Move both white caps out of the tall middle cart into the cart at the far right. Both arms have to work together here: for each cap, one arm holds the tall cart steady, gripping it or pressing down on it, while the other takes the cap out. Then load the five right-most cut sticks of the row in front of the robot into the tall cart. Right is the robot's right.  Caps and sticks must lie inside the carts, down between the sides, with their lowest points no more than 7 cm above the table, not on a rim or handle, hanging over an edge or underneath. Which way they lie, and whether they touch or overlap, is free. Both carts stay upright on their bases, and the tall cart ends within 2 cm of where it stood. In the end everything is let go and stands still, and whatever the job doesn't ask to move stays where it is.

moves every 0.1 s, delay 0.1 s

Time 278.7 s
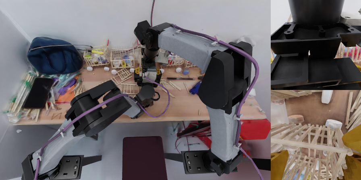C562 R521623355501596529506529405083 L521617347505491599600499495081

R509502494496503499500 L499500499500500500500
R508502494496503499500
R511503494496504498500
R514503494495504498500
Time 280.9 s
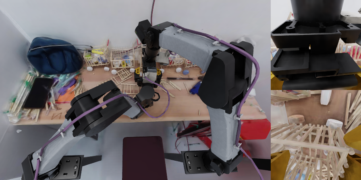C562 R521623354501596528504528404080 L521617347506491599600499494081

R505502500
R505502500
R505502500
R505502500
R505502500
R505502500
R505502500
R508504499499501497500
R510506498499502496500
R510506498499502496500
R511507498499502496500
R512508499500502495500
R511507500501502495500
R511506501501502495500
R508504502502501496500
R507502503502501496500
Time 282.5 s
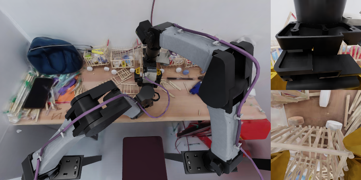C562 R522624354501596528503528404080 L522617347506491599600498493080

R506502503502501497500
R505501503502501497500
R505501503502501497500
R505501502502501497500
R505501502502501497500
R505501502502501497500
R505501502502501497500
R505501503502501497500
R505501502502501497500
R505501502502501497500
R504501502502501497500
R504501502502501498500
R504501502502501498500
R504501502502501498500
R504501502
R503501502
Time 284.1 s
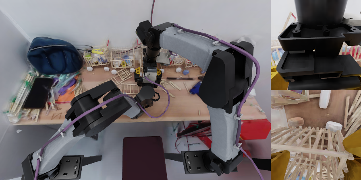C562 R523624355502596528503528404080 L522617347507491599600498493080

R502500502
R500498502
R500498502
R500498502
R500498502
R500498502
R500498502
R500498502
R500498502
R500498502
R500498502501500500506
R500498502502500500506
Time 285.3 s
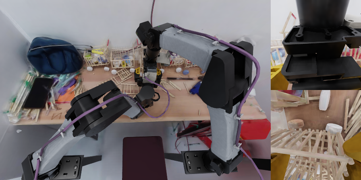C562 R524624355503596528502528404080 L522617347507491599600498493080

R500500502501500500506
R499502503
R499509503500500499500
R499515502499500498500
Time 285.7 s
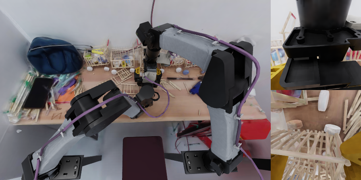C562 R524625354504596528502528404085 L521617347507491599600498493080

R499515502
R500520501498500498500
R500524501497500497500
R500524501497500497500
R500523501497500497500
R500522500497499498500
R500518500497499498500
R500514499498499498500
R501514499497499498496
R501513498497499498500
R501513497497499498492
R502514495496498497495
R502515494495498497494
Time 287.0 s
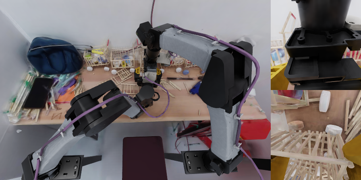C562 R524625355504596529501529404078 L522617347507491599600498493080

R502515493495497497495
R501514493495497497493
R501514494495497496494
R501514494495496496494
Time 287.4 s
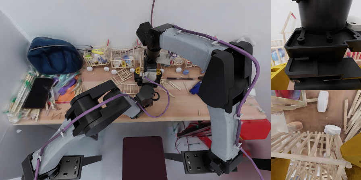C562 R524625355504596528499528404073 L521617347507491599600498493080

R502513494496496496500
R502512494496496496500 L499500498
R502511495496496497500 L499500498
R502511495496496497500 L499499498
R502511495496496496500 L499500498
R502511495496496496500 L499500498
R502511495496496496500 L499500498
R502511495496496496500 L499500498
R502511495496496497500 L499499498
R502511495496496496500 L499500498
R502511495496496496500 L499500498
R502511495496496496500 L499499498
R502511495496496496500 L499500498
R502511495496496496500 L499500498
R502511495496496496500 L499499498
R502511495496496496500 L499500498
R501498495498496498500 L499500498
R499486496500496499500 L499500498
R499481496501496500500 L499499498
R499475497502496500500 L499500498
R499476497502496500500 L499500498
R499477497501496500500 L499500498
R499480497501496499500 L499500498
R499483497500496499500 L499500498
R499485497500496499500 L499500498
R499488497500496499500 L499500498
R499491497499496499500 L499500498
R499491497499496498500 L499500498
R499492497499496499500 L499500498
R498492497499496499500 L499500498
R498492497499496499500 L499500498
R499492497499496499500 L499499498
R499492497499496499500 L499499498
R498492497499496499500 L499500498
R498492497499496499500 L499500498
R499492497499496499500 L499500498
R499492497499496499500 L499500498
R499492497499496499500 L499500498
R499492497499496499500 L499499498
R499493497499496499500 L499500498
R499492497499496499500 L499500498
R498493497499496499500 L499500498
R498492497499496499500 L499499498
R498492497499496499500 L499500498
R499492497499496499500 L499500498
R499499496498496498500 L499500498
R499504494497496498500 L499500498
R500507493496496497500 L499500498
R500511492495495497500 L499499498
R500513492494495497500 L499500498
R501516491494495496500 L499500498
R500518490493495496495 L499500498
R500519490493495496495 L499500498
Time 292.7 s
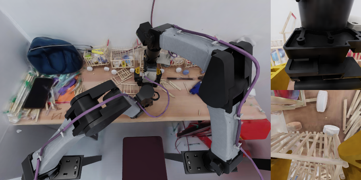C562 R524625354504596528499528404070 L521617347507491599600498493080

R500519490493495497494 L499500498
R500519490493495497495 L500500498
R500519490493495497495 L500500498
R500519490493495497495 L500500498
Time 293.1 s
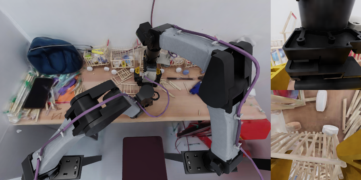C562 R524625354504596527499527404067 L521617347506491599600498494080

R500518490493495497506 L500499497
R500517491494495497500 L500500497
R500516491494495497500 L500500497
R500517491494495497500 L501500497
R500517491494495497500 L501500497
R500517491494495497500 L501500497
R500517491494495497500 L501499497
R500517491494495497500 L501500497
R500516491494495497500 L500500497
R500517491494495497500 L500500497
R500517491494495497500 L501499497
R500516491494496497500 L501500497
R500517491494496497500 L501499497
R500516491494495497500 L501499497
R500517491494495497500 L501500497
R500499493497496498514 L501500497
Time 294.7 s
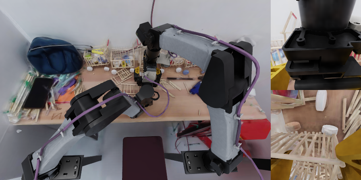C562 R524625354504596527499527404065 L521617347506491599600498494080

R499482496501496499500 L501500497
R499473495501496500495 L500500497
R497465493502495501490 L499499500
R497461495503495502491
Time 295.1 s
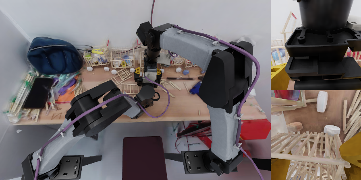C562 R524625354504596527499527404069 L521617347506491599600498494081

R496457497505495502500
R496459498505495502500
R495461499505495502500
R495468499504495502500
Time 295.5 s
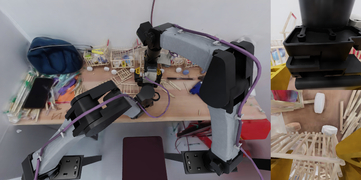C562 R525624354504596526500526404066 L521617347506491599600498494081

R495473499503495501500
R495474499503495501500
R495477499503495501500
R495481499502495501500
R495483499502495500500
R495486499501495500500
R495487499501495500500
R495489499501495500500
R495492499501495500500
R495493499500495500500
R495493499501495500500
R495493500501495500500
R495493500501495500500
R495493500501495500500
R495493500501495500500
R495493500501495500500
R495493500501495500500
R495493500501496500500
R495493500501496500500
R495493500501496500500
R495493500501496500500
R495493500501496500500
R496493500501496500500
R496493500501496500500
R496493500501497500500
R496493500
R496493500
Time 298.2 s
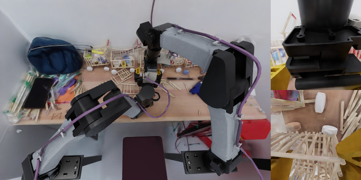C562 R524624354504596527501527404066 L521617347506491599600499494081

R498505497498497499500
R499515495496497498500
R499517495496497497500
R500524493494497497500
R501530492493497496500
R501531492493498496500
R501532491493498495500
R502533491492498495500
R500530491492496496500
R499527490492495497500
R498524490492494497495
R497522490492493498495
R497521490492493498493
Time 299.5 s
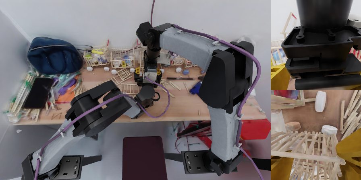C562 R524625353504596526502526404064 L521617347505491599600499495081

R498521490492492498495
R498521490492492498495
R499521490492493498500 L502500499
R500520490492493498500 L502500499
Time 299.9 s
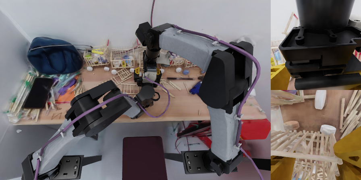C562 R523625353503597526505526403058 L521617347504491600600499496081

R500519491492494498500 L503500499
R500517492493494498500 L503500499
R501515493494494498500 L503500499
R501515493494494498500 L503500499
R501515493494494498500 L503500499
R501515493494495498500 L503500499
R501515492494495498500 L503500499
R501515493494495498500 L503500499
R501515493494495498500 L503500499
R501515493494495498500 L503500499
R501515493494495498500 L503500499
R501515493494495498500 L503500499
R501515493494495498500 L503500499
R501515493494495498500 L503500499
R501515493494495498500 L503500499
R501515493494495498500 L503500499
R501517492493495498495 L503500499
R501519492493495497495 L503500499
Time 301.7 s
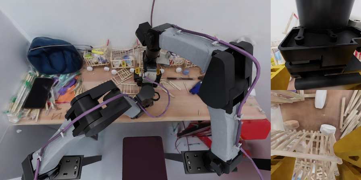C562 R523625353502597525506525403057 L520617347504491600600499496081

R502519492493495497493 L503500499
R502519493493495497495 L504500499
R503518493494496497500 L504500499
R503518494494496497500 L504500498
